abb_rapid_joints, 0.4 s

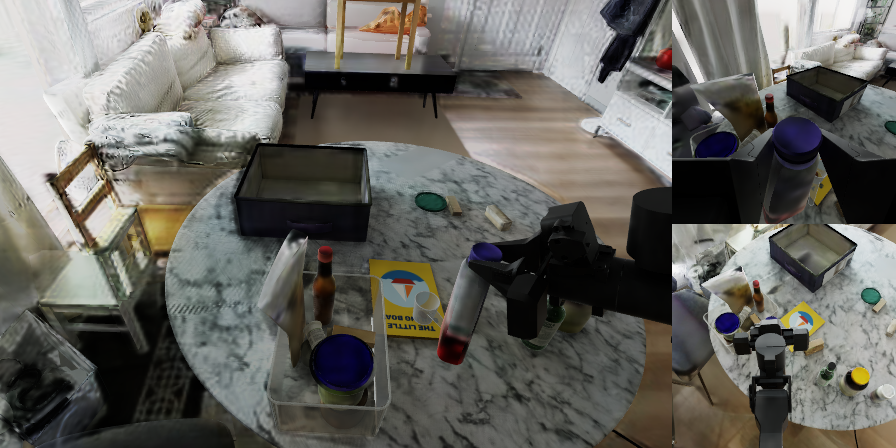R joints 9 79 57 3 -3 -1, 440 74 271, 93 18 -33, 20 -98 1, 33. Camera 289 462 608, 59 -51 -62, -63 -77 4
MoveAbsJ [8.5,79.2,56.8,2.9,-2.5,-1.0], vmax, fine, tool0;
g_MoveTo 33.3;

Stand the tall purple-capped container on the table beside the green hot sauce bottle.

MoveAbsJ [-2.8,70.2,35.2,16.2,-2.7,-1.0], vmax, fine, tool0;
g_MoveTo 21.5;
